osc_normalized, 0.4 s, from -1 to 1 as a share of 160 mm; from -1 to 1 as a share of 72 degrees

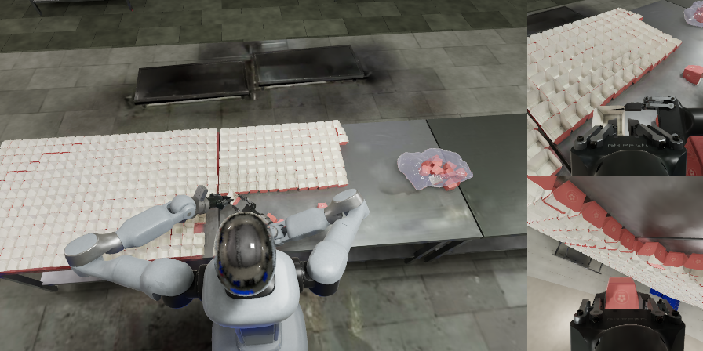R 463 71 149, 74 63 -24, -67 65 -36, 47. L 445 86 200, 44 -59 -68, -72 -68 12, 16. Camera -186 -28 1428, 52 -4 -85, -7 -100 0

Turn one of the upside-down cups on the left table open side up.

[0.004, 0.004, 0.004, 0.000, 0.000, 0.000, 0.14, 0.014, -0.020, -0.047, -0.001, -0.001, 0.002, 0.70]
